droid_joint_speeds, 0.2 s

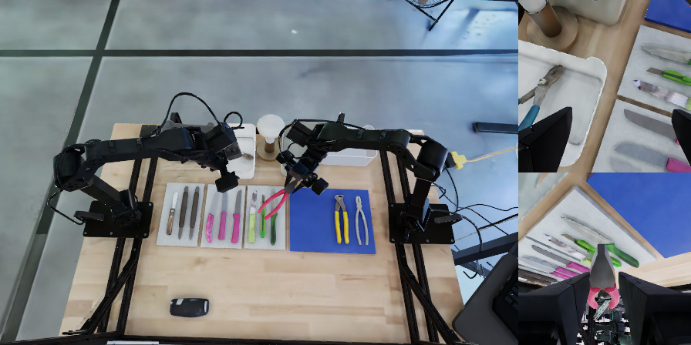R joints -26 108 75 -43 -37 -72, 91 -69 104, -45 45 -77, -68 -74 -3, 29. L joints 22 85 66 -41 0 4, 130 113 170, 18 -46 -87, -96 -29 -4, 69. Camera -290 25 1024, 43 1 -90, 2 -100 0

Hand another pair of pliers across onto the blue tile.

[-0.09, 0.04, -0.03, -0.51, -0.02, -0.91, 1.00, 0.47, 0.22, 0.29, -0.34, 0.23, 0.68, 0.14]
